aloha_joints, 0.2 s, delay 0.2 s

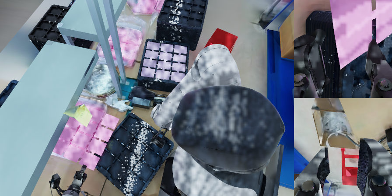R joints -107 98 119 -132 40 -16 32, 217 -144 200, -9 -17 -98, 99 -13 -7, 27. L joints 52 -53 -74 -71 3 0 -73, 521 259 147, 33 -68 -65, -3 -70 71, 37. Camera 185 172 1146, 20 -40 -89, -89 -45 0
[0.902, -0.924, -1.287, -1.231, 0.048, 0.004, -1.277, 0.30, -1.871, 1.703, 2.082, -2.297, 0.703, -0.284, 0.557, 0.23]

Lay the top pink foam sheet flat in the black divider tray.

[0.843, -0.925, -1.236, -1.130, -0.002, -0.024, -1.297, 0.30, -1.966, 1.760, 2.253, -2.234, 0.852, -0.156, 0.655, 0.22]
